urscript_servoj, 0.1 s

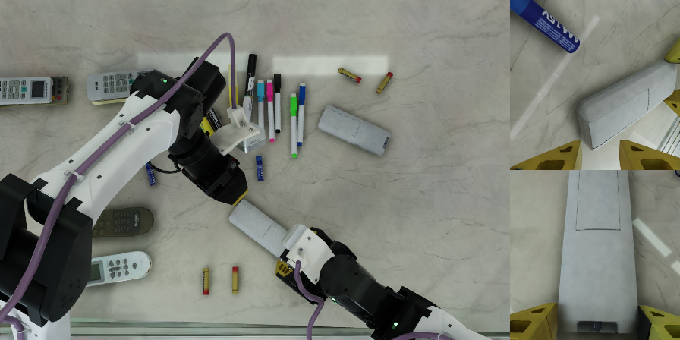R joints 56 83 13 27 1 3, 179 -53 15, 44 60 -68, 79 -61 -2, 44. L joints -28 123 90 -66 36 18, 274 45 50, -42 -45 -79, -54 -58 61, 21. Camera 151 -1 847, 20 1 -98, 0 -100 -1
servoj([0.9732, 1.4473, 0.2331, 0.4792, 0.0153, 0.0588]) # right
rq_move(134) # right
servoj([-0.4971, 2.1540, 1.5655, -1.1547, 0.6265, 0.3153]) # left
rq_move(199) # left

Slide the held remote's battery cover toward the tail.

servoj([0.9666, 1.4633, 0.2201, 0.5155, 0.0594, 0.0658]) # right
rq_move(162) # right
servoj([-0.5037, 2.1474, 1.5213, -1.1233, 0.6788, 0.2400]) # left
rq_move(198) # left
